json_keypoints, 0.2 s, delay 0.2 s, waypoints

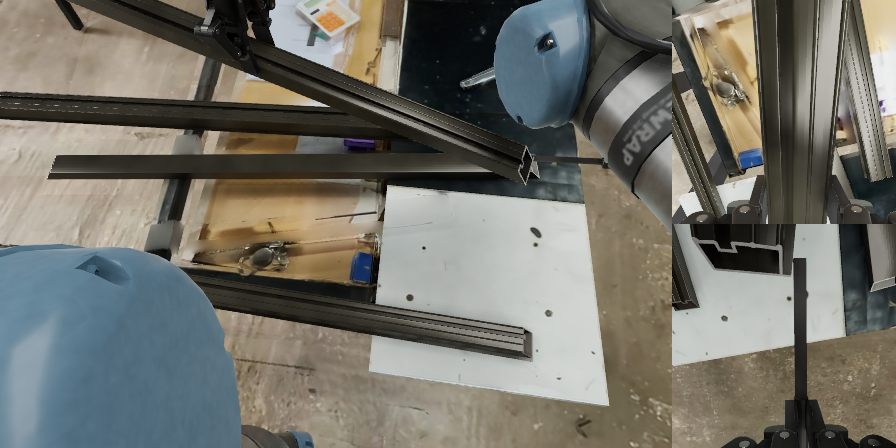R 442 -269 261, -5 -26 -97, 98 -18 0, 9. L 528 185 316, -4 -13 -99, 96 -27 0, 41. Camera 71 0 759, 44 10 -89, 12 -99 -6
{"right": {"points": [448.1, -238.6, 377.1, 427.9, -266.6, 261.2, 456.7, -271.8, 261.1]}, "left": {"points": [532.1, 200.7, 434.7, 556.8, 176.3, 315.9, 498.3, 192.9, 315.9]}}

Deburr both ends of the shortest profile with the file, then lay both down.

{"right": {"points": [447.7, -240.1, 377.5, 432.1, -267.9, 261.4, 451.8, -271.4, 261.3]}, "left": {"points": [530.0, 200.2, 435.3, 537.3, 182.1, 316.5, 516.8, 186.0, 316.5]}}
